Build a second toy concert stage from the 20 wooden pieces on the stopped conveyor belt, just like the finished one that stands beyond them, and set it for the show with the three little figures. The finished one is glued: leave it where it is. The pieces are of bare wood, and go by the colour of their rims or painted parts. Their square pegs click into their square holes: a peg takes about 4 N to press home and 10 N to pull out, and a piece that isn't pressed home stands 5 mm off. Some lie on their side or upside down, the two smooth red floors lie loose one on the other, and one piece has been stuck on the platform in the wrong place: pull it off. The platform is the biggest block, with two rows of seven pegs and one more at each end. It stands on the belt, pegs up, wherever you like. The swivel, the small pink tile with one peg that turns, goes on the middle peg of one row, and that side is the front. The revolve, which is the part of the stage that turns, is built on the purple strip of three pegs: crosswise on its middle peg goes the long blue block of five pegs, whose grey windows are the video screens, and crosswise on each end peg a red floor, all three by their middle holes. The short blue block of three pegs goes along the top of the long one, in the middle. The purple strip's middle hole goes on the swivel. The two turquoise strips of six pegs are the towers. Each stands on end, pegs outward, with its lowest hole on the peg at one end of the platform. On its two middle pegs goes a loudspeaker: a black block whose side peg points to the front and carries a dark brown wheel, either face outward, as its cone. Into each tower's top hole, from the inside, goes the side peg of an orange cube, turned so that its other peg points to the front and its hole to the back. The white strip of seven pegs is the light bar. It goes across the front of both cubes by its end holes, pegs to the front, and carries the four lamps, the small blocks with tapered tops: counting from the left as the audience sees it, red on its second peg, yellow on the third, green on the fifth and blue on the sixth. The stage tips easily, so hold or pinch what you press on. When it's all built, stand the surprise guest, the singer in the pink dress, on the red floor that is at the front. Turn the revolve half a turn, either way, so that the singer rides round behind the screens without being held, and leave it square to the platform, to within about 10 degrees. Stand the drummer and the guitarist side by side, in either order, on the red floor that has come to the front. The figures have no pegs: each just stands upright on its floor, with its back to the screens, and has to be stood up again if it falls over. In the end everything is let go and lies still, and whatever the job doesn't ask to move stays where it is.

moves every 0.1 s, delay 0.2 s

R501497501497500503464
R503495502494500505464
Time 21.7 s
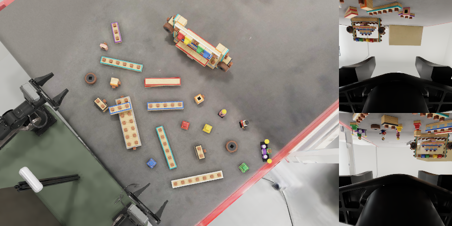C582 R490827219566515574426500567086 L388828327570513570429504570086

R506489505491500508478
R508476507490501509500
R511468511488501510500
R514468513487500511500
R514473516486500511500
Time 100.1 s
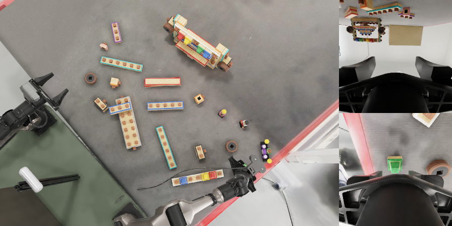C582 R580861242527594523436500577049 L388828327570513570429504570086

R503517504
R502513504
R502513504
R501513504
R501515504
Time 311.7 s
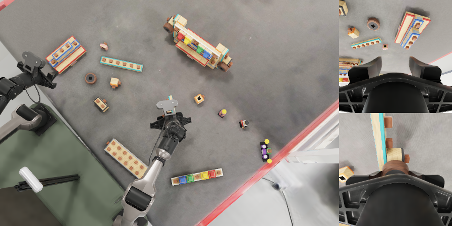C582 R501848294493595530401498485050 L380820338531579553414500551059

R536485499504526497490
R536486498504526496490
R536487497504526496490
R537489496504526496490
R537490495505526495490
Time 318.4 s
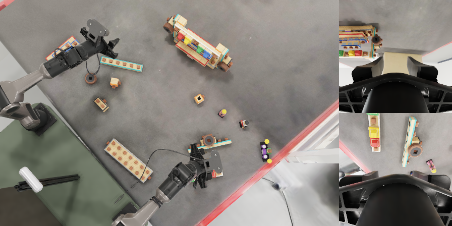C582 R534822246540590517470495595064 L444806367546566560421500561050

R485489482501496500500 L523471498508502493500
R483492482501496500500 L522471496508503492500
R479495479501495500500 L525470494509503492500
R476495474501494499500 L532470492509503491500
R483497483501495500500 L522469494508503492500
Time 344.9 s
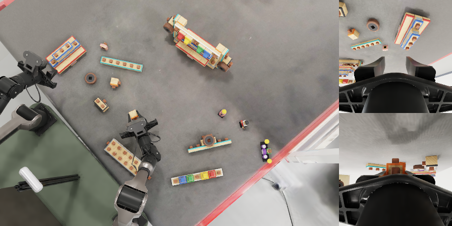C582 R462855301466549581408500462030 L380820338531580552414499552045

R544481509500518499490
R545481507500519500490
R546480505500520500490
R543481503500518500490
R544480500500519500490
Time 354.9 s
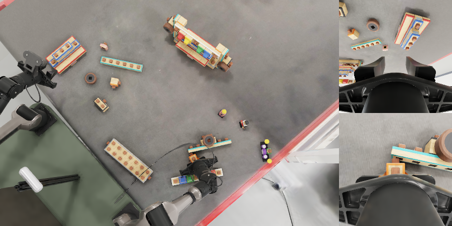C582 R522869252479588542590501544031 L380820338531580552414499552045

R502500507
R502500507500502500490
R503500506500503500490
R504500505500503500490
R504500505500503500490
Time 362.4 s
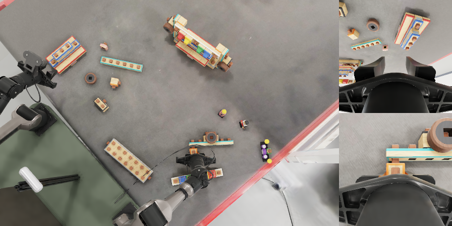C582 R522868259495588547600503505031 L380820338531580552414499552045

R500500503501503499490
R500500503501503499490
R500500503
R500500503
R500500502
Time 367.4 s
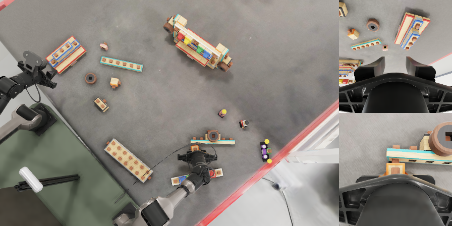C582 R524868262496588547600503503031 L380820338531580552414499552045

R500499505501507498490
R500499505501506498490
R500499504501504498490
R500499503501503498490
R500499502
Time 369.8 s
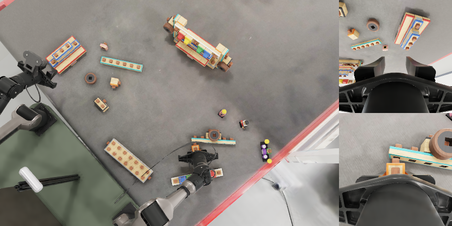C582 R524866262494588548599499514031 L380820338531580552414499552045

R500502496
R501501497
R501501498
hold
hold
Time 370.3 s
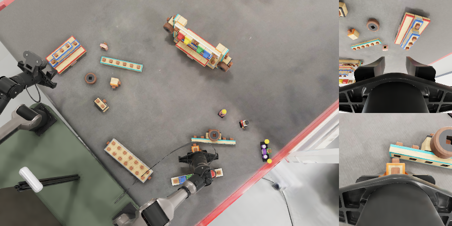C582 R525867261493588547599500515031 L380820338531580552414499552045

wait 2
R499501501
R498503502
R499504504
R499505505
R499504507
R501502508
R501500509
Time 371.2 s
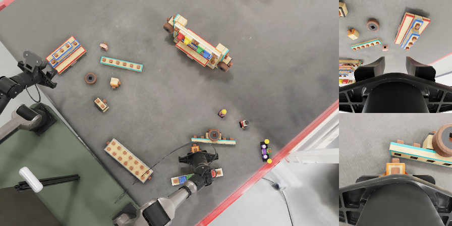C582 R524869261491588546599502515031 L380820338531580552414499552045

R501500509
R501500509
R501500509
R502499508500502499490
R502499507500503499490
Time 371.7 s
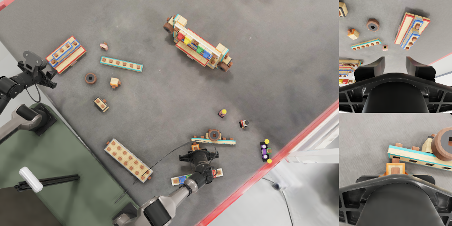C582 R525869263491588547599501516031 L380820338531580552414499552045

R503500506500503499490
R504499505501503499490
R504499505501503499490
R504499505501503499490
R502499505501507500490
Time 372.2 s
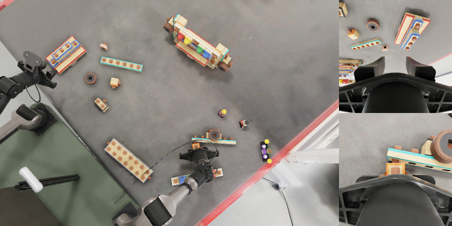C582 R525869264492588547599502514031 L380820338531580552414499552045

R501499505501510500490
R501499505501514499490
R500499505501517499490
R499500505501517499490
R499500504501516498490
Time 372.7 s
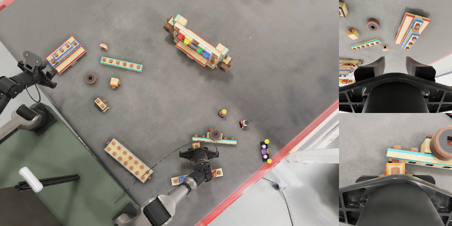C582 R525868265496588547600503503031 L380820338531580552414499552045

R499499504501512498490
R500499504500509498490
R500499504500506498490
R500499504500505498490
R500499503501503498490
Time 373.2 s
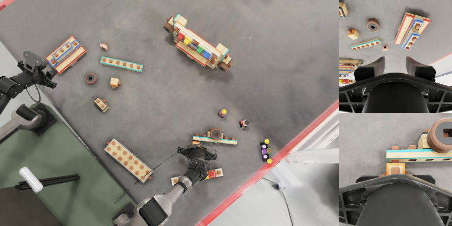C582 R525868267503588547599503487031 L380820338531580552414499552045

R500499502501502498490
hold
hold
hold
hold
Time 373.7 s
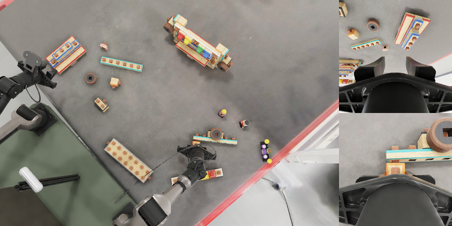C582 R525869267505588547599502486031 L380820338531580552414499552045

hold
hold
hold
hold
R500500500500500500540
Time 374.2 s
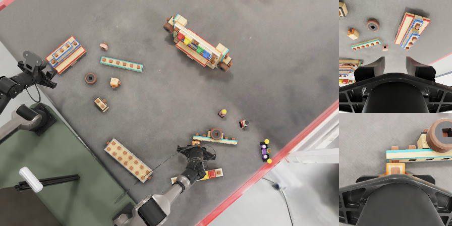C582 R525869267506588547599501485031 L380820338531580552414499552045

R500500499500499500540
R500500499500499500540
R500500499500499500523
R499493494499499500509
R499486490
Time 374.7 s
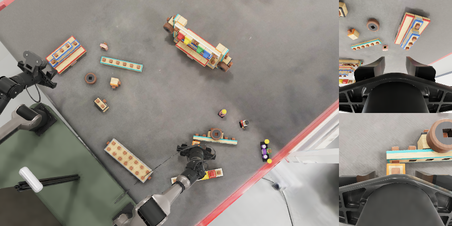C582 R525869267506588547599501485082 L380820338531580552414499552045

R497475484
R496467479499498500500
R494473484495492498500
R493483491492485495500
R494492497490481493500
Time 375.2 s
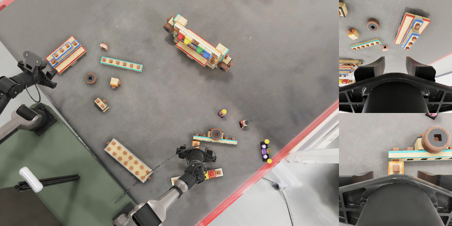C582 R523859263506588548599500488083 L380820338531580552414499552045

R495496500489479492500
R496497502489478492500
R498499501488478492500
R499501500488478492500
R499504498487479492500
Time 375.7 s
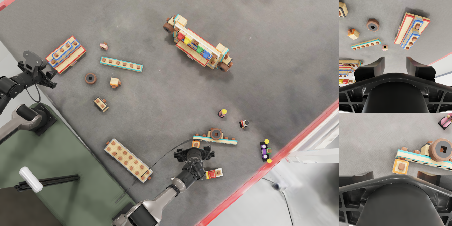C582 R521856263504592538598490516083 L380820338531580552414499552045

R500504498487479491500
R501504498487478491500
R503504499487478491500
R504504499486478491500
R505503499486478490500
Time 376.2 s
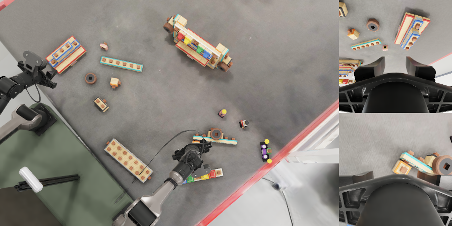C582 R520856263505596526588483545083 L380820338531580552414499552045

R506503498486478490500
R507503498486478490500
R508503499486479490500
R508503500486479490500
R509502500486478489500
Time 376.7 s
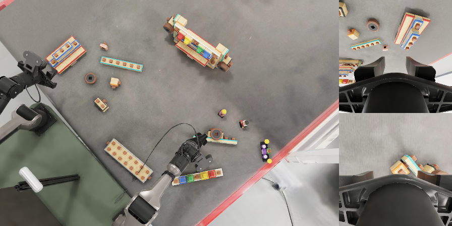C582 R521856264511598515569482570083 L380820338531580552414499552045

R509502501486478489500
R510501501485478489500
R511501502485479489500
R511500502485478488500
R511500503485478488500
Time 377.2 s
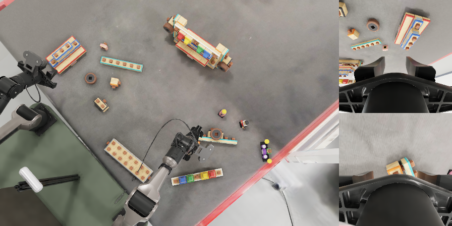C582 R522857267519598506543486589083 L380820338531580552414499552045

R512500504485478488500
R513506504487481489500
R514513503488484490500
R513510500491489492500
R514510498494494493500
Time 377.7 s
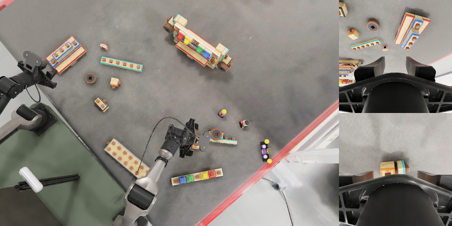C582 R523860270528596499517496598083 L380820338531580552414499552045

R514509496496496494500
R513511495497498495500
R513510494497499496500
R513507494497499496500
R513506494497499496500
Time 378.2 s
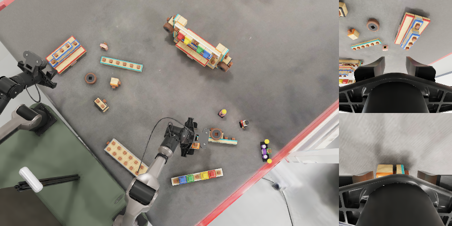C582 R524866271530595498513498599083 L380820338531580552414499552045

R513506493497499496500
R513507493496499496500
R514507492496499495500
R513504493497499495500
R512501493497499496500
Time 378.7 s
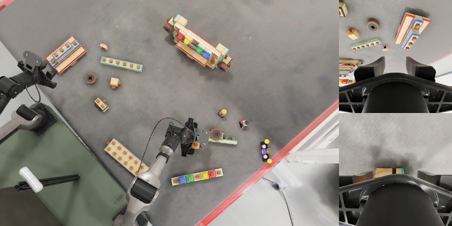C582 R525869271530595498512498599083 L380820338531580552414499552045

R512499493497499496500
R511498493497499496500
R511498493497499496500
R511498493497499496500
R509498494497500497500
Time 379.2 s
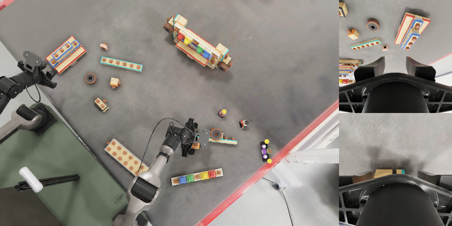C582 R525870271531595498512498599083 L380820338531580552414499552045

R506499496
R503500498
hold
R501498501
R501498501
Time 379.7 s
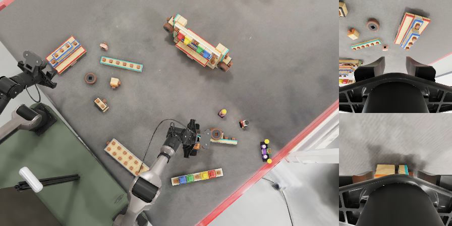C582 R528870270534594496511500599083 L380820338531580552414499552045

hold
hold
hold
R499500499500500500494
R499500499500500500494
R500500499500500500488
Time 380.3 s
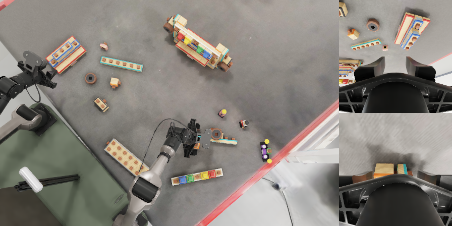C582 R528869270534594497511499599081 L380820338531580552414499552045

R500500499500500500488
R499500499500500500488
R499500500500500500488
R499500500500500500488
R499500500500500500488
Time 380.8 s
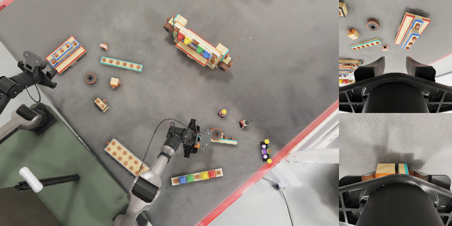C582 R528869270534594497512499599061 L380820338531580552414499552045

R499500500500500500488
R499500500500500500494
R499500500500499500494
R499500500500499500494
R499500500500500500504
